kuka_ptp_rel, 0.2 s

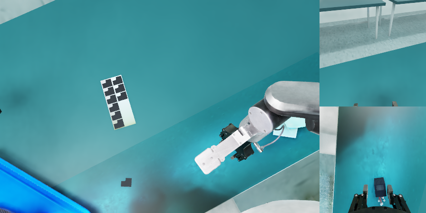R joints 40 70 -62 -131 -2 46 69, 239 -182 71, -4 20 -98, 99 17 0, 38. L joints -16 30 -5 -95 -14 55 -29, 569 326 156, 79 -24 -57, -27 -96 2, 69. Camera 178 42 976, 25 -12 -96, -43 -90 0

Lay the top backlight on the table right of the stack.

R: PTP_REL {A1 0.79, A2 0.08, A3 -0.76, A4 0.04, A5 0.37, A6 -0.01, A7 -0.29}
R: GRIP(38.1)
